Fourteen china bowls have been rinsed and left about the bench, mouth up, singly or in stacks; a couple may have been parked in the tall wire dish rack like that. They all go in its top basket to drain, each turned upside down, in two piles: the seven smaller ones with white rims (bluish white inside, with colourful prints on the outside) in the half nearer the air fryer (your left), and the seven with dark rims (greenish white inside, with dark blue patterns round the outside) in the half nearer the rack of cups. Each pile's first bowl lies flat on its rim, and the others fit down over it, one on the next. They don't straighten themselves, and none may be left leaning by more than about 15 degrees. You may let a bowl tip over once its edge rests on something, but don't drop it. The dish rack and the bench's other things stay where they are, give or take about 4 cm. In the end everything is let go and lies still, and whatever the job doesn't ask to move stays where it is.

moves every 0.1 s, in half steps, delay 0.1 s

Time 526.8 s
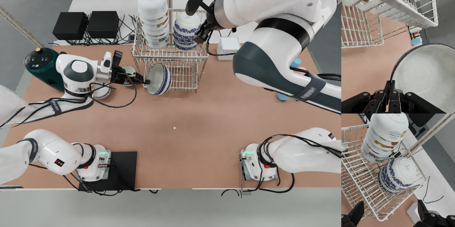C569 R529584371485569570558448563089e633565254 L473645350588547508547416472005e364565249

R498472450478510522500 L564442518506498478495
R500468446476512524500 L574436520508498474495
R498474454480508520500 L564450522506498480495
R498472452480508520500 L570454522504500480495
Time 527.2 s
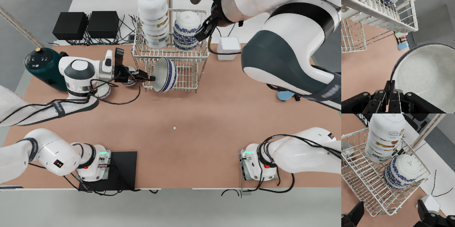C569 R530581366483574566567459562089e634565253 L481636349593535510537412469005e364565250

R496472448478510522500 L574452526504500480495
R496470444476512524500 L584446526504500476495
R496472452480508520500 L572458526504500482495
R496470450480508520500 L574458526504500480495
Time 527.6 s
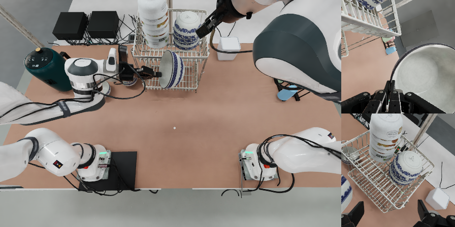C569 R531578362482577561574470560089e634565252 L488629349596526510527410467005e366564252

R496470448480508522500 L578456528504500478495
R496468442476510524500 L586448528506500474495
R496474450480506520500 L572460526504500480495
R496472448480508522500 L576460526504500480495
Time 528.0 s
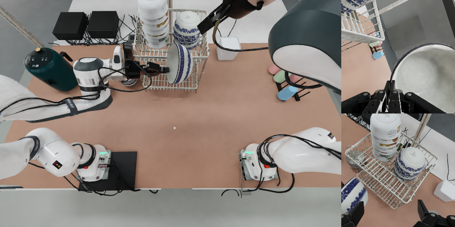C569 R531574357479579557580481556089e635565251 L498621349599513510516408465005e369564256

R494470446480508524500 L578456526504500478495
R494468440478510526500 L588448526504498474495
R494472448482506520500 L574462524502498480495
R496470444480508522500 L578462524502500480495
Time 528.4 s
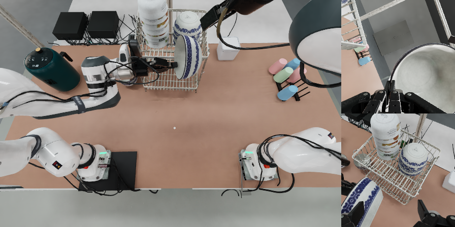C569 R532569351474581552586495550089e636565250 L508612350599499510503408462005e373563260

R496468442478508524500 L576462524504500480495
R496468442476508524500 L578458526504500480495
R496472452482506520500 L566472526502500484495
R494472452482506520500 L560478526502500486495
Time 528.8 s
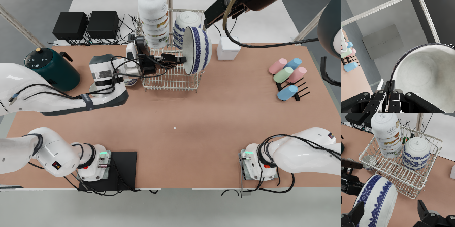C569 R532566346470583548589506545089e637565249 L515606350599490509495409460005e376563264

R492476450482506520500 L554482524500498488495
R492476450480506520500 L548484524500498488495
R494478454482504520500 L546486522500498490495
R494482462486500516500 L538494520500500494495
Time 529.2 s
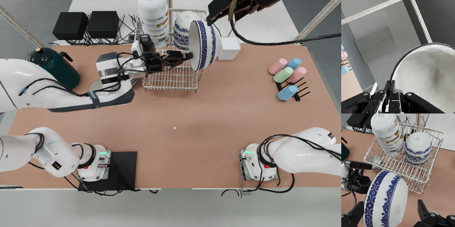C569 R533563342466583544591518537089e638566248 L521601351598483509488410459005e379563268

R494488464486502516500 L530502520
R494496464484504518500 L522506520
R492504468486502516500 L518508520
R494512476488498512500 L518508518
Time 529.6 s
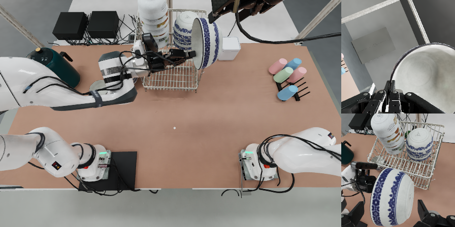C569 R532562340463583541591525532089e639566247 L523600351598482508487410459005e381564269

R496518482492496510500 L516508518
R494516484494496508500 L512508514
R492510482496496508500 L506504510
R492504480496494508500 L500500506
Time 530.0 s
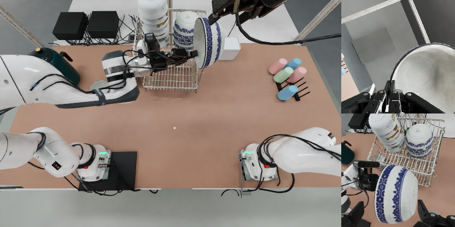C569 R533564340462584539591527530089e639566247 L525601353598482509487410459005e382564271

R490500480498494508500 L496496502
R490500480498494508500 L494496500
R490500480498494508500 L494498498
R494500484498494506500 L494498496
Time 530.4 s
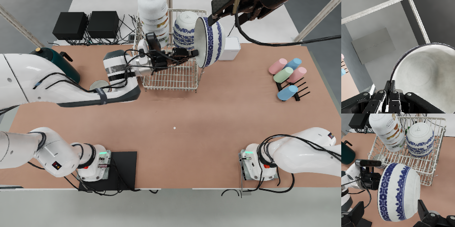C569 R532564339461584538591528530089e639566246 L525601354598482509487410459005e383564272

R500500490 L494498496
R502500496 L494498496
L494498496
L494498496
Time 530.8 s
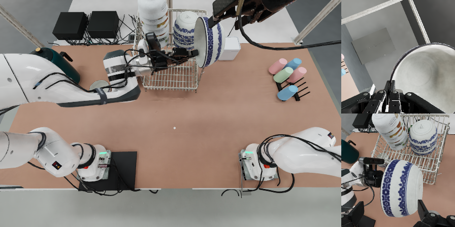C569 R532564337458583537590531531089e641567245 L525601354598482509487410459005e383564272

R496500502 L494498496
R496500502 L494498496
L496500496
L496502496
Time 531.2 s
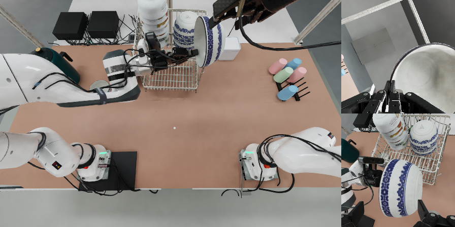C569 R532564337458583537590530532089e641567244 L525601354598481509487410459005e383564272

L496504496
L498504498
hold
hold
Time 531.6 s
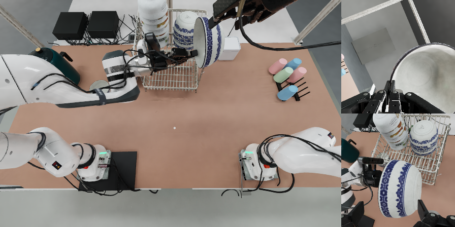C569 R532564337458583537590530532089e641567244 L525601353598482509487410459005e382564271

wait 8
R500496502
R500496500
hold
hold
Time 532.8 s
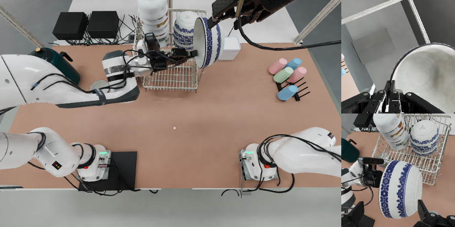C569 R532564337458583537589531533089e641566245 L525601353598482509487410459005e382564271

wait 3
R502506502
R500512506
R500520510500502500500
R500528512
R500532514
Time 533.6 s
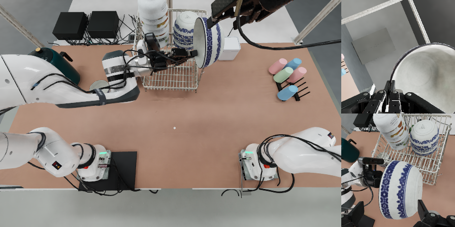C569 R531565338458583537590531532089e640566245 L525601353598482509487410459005e382564271

R502534514500504500500
R504528510
R504526510
R504524510
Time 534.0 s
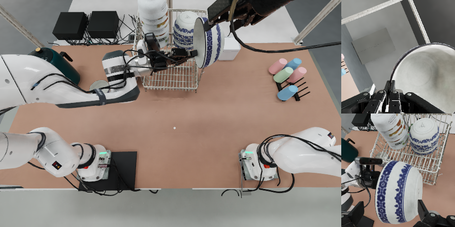C569 R531568339459584536590530532089e640566245 L525601353598482509487410459005e382564271

R504522508
R504524508
R504524508
R504522508
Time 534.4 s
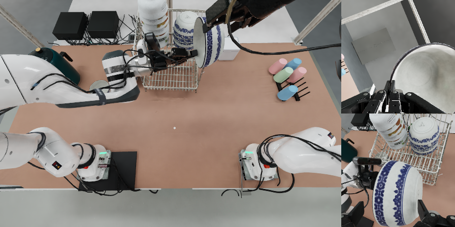C569 R530570341459584536590531531089e640566246 L525601353598482509487410459005e382564271

R504520508
R504516504
R506512504
R506510502
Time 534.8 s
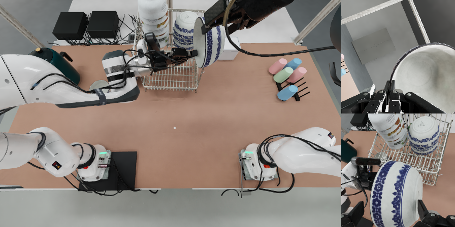C569 R530571341459584536590531531089e640566246 L525601353598482509487410459005e382564271

R506510502
R506510502
R506510500
R508506498
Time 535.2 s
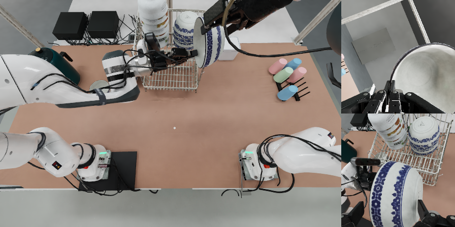C569 R530572342459583537590531531089e640566245 L525601353598482509487410459005e382564271

R508502496
R510498494
R508498494
R506498494
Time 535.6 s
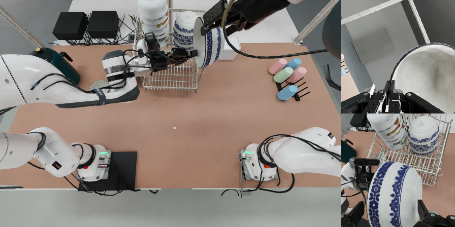C569 R530573342459583537590531531089e640566245 L525601353598482509487410459005e382564271

R504500498
hold
hold
hold
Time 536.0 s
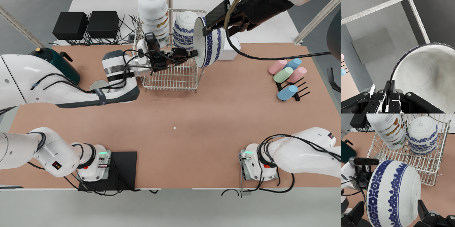C569 R531573341459583538590531531089e641567243 L525601353598482509487410459005e382564271

hold
hold
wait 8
R496498502500500500460
R496498502500500500460
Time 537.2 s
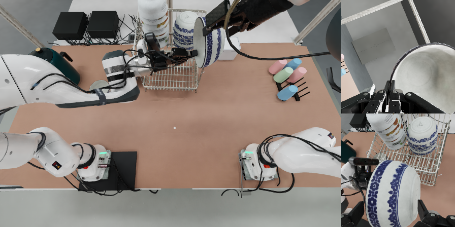C569 R531573341459583538590530531088e641567243 L525601353598482509487410459005e382564271

R496500500500500500460
R498500502500500500460
R498500502500500500460
R498500502500500500460
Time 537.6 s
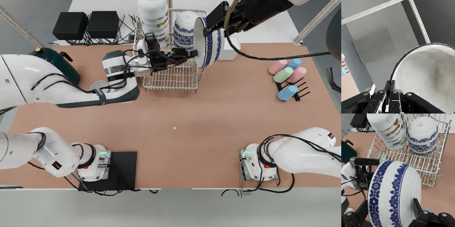C569 R531573341459583538590531531076e641567244 L525602353598482509487410459005e382564271

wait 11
L500498498
L500498496500500498535
L500498496500500498535
L500498496500500498534
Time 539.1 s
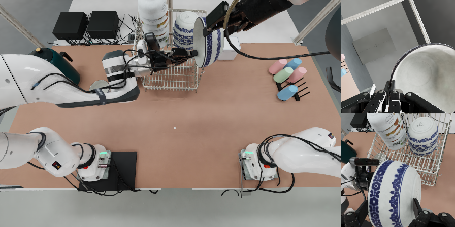C569 R531573342459583537590531531076e641567244 L525600353598481509486410459018e382564271

R500496498 L498508500500498502521
R502492494 L496516502500498502508
R504488492 L494520502
R506488492 L494520502
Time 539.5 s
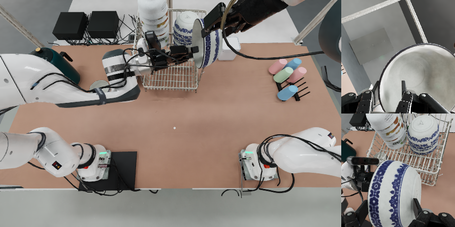C569 R530574342459583537590531531076e640566245 L525599353598480508485410459039e382564271

R508490494 L494518502
R510494496 L496516502
R510498496 L496510502
R510502498 L498504502
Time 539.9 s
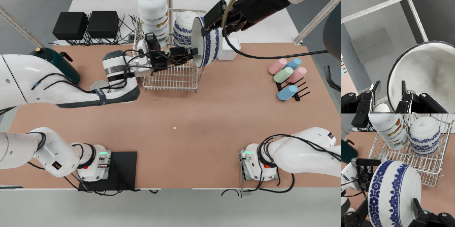C569 R529572342458583537590531532076e640567245 L525601353598481509486410460039e383564271

R510502498
R514504500 L486500502
R518506500 L474504500
R530508500498500496490 L448508498
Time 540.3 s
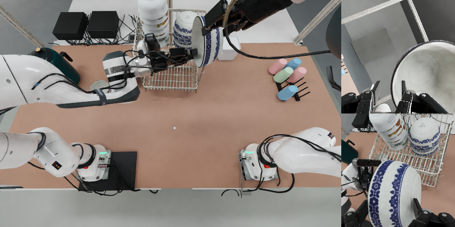C569 R530572342458583537590531532076e641567244 L524602353598481509487410459039e382564271

R540510500496496494490 L426510492
R550512498494492488490 L406512488500500504500
R554514496494486484490 L392514486500502506500
R548512494494484484490 L398514480500504508500
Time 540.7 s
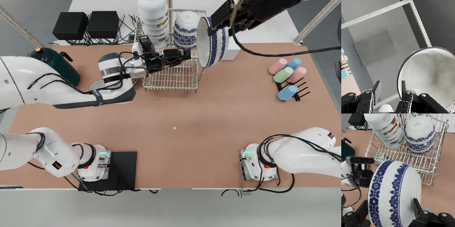C569 R536573342461585535591528532076e642567244 L516606356598483513489409459039e379564269

R544508492492480482490 L398518484496504512500
R542506490492476480490 L400526488492504516500
R542506492490474478490 L400532492490504518500
R526504498494478482490 L422522490490504514500
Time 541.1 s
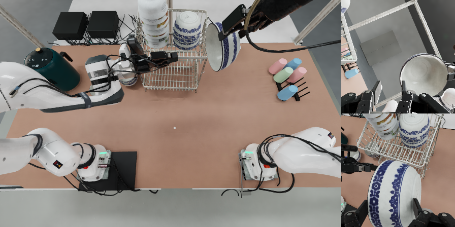C569 R543575340466589530590522537076e642567244 L504610357598488513494409460039e374563264

R520504506494478482490 L422526494490502516500
R516508510494478478490 L422532498488502520500
R520510512492474474490 L414542504488500524500
R510508514492478480490 L426530502490500520500
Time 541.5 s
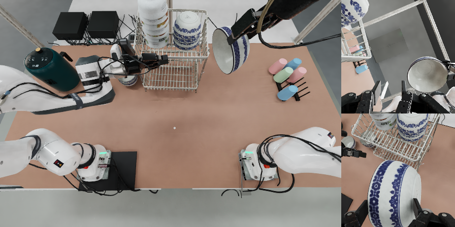C569 R550576338474593524588513546076e642566246 L493616359599497515503407463039e371563259

R508506518494478480490 L424530504490498520500
R508506522494476478490 L422534502488498522500
R512508520494474474490 L412542506486498526500
R506504518496478478490 L426530502488500520500
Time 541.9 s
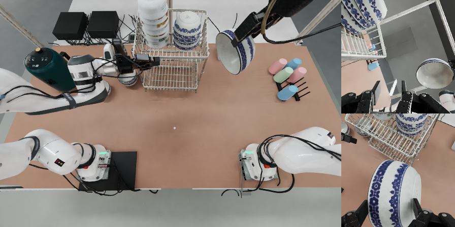C569 R554577339480596521585506552076e640565250 L485622362598506517511406466039e369563257

R502504522496478478490 L424530504488498520500
R502506524498476476490 L422534504488498522500
R504508524498472474490 L414542508488496526500
R498506522498478480490 L428530504490498520500
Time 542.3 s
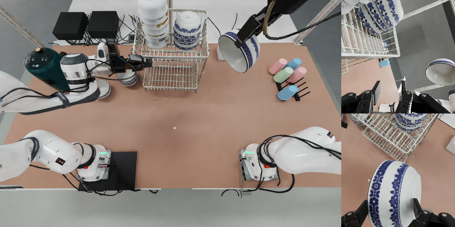C569 R557578341490598518579497561076e638565255 L473629365597517518522407471039e368564255

R494506524498476478490 L424530504490496520500
R494508526500476476490 L422534504488496522500
R496508530500472474490 L412542508486496526500
R492508526500478478490 L426530504488496520500
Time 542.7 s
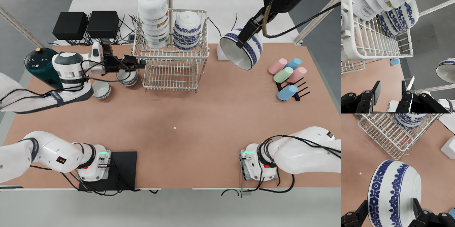C569 R559579343498598519573488568076e635564258 L463635368594527519532408475039e367564254

R490508528500476480490 L426532506488496520500
R490508532502476478490 L424536506488496522500
R490508534504472476490 L414542508486496526500
R488508528502478480490 L428532506488496522500
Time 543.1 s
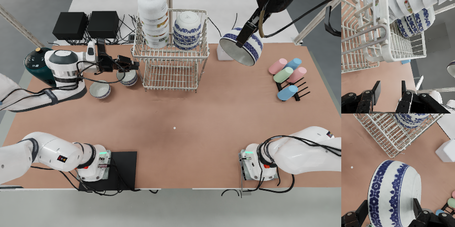C569 R559580346505598521566481573076e633564261 L455640371592535519539410479039e367564254

R484508532504476480490 L428536512488494522500
R484510536508474480490 L428542516488494524500
R484510542510470480490 L420550522486494528500
R482508534508476484490 L436540518486494524500
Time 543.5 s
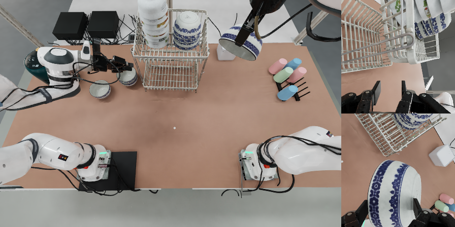C569 R559581350512596526555471579076e631564264 L444646374586546520550415483039e368564254

R478512540510476486490 L438546526486494526500
R474514546514474486490 L438550536484494528500
R472518554518470486490 L432558548482492534500
R476520542514476488490 L448544542484494526500
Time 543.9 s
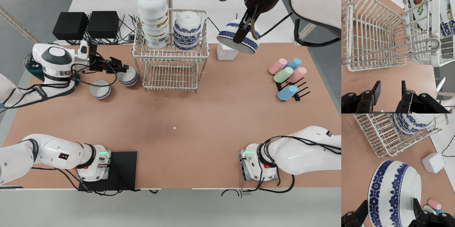C569 R558581355514594533547465581076e630564264 L436652376581555520558420488039e368564255

R476522544514474488490 L448546550484494528500
R476520546516472488490 L446552552484494530500
R474520554520468486490 L436558558482492536500
R480518540516476488490 L452544548486492528500
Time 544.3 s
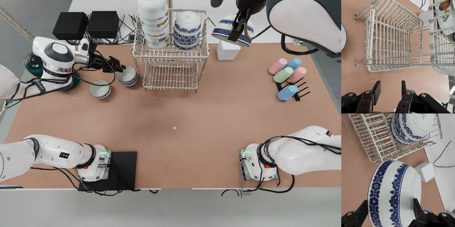C569 R554583363513589543535455583076e630564264 L427660382571568518569428494039e371563262

R480518540518476488490 L450546550486492528500
R476518544520474490490 L446550552486492530500
R470516554524470490490 L436556558484490536500
R480516538518476490490 L450542548486492528500
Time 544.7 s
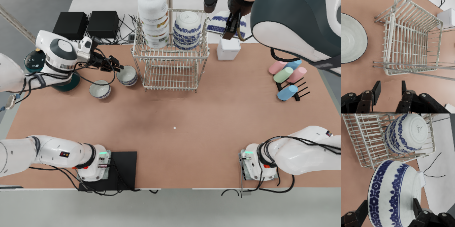C569 R549584370511585552525447581076e630564264 L420667388561577517578438500039e372563269

R480516542518476490490 L450544552486492528500
R476516550520476490490 L446548554486490530500
R468514562524472492490 L434556560484490534500
R462518570524470492490 L430560564484488536500
